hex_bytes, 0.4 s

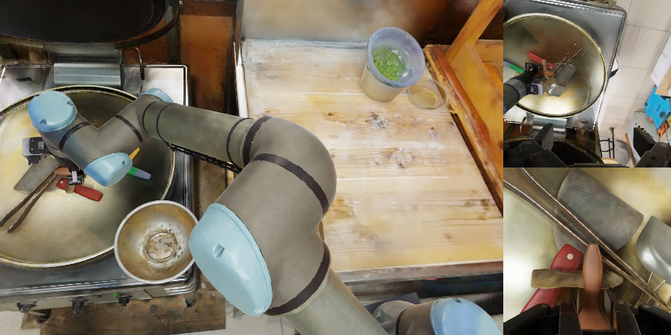R -360 799 411, -20 97 13, -21 -18 96, 31. L -530 337 182, -12 87 48, -97 0 -24, 87. Camera 830, 10 87 49, 99 -12 0

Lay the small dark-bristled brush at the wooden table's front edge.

80280180A806803803AD6800800800800800800000
